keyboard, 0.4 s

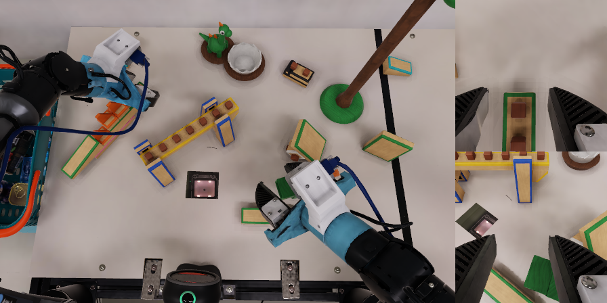R 88 560 109, -45 67 59, 81 2 59, 49. L -194 636 335, 30 87 39, 79 1 -62, 57. Camera 690, 0 96 28, 100 0 0

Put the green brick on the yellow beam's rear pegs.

L> d4 f10 w4
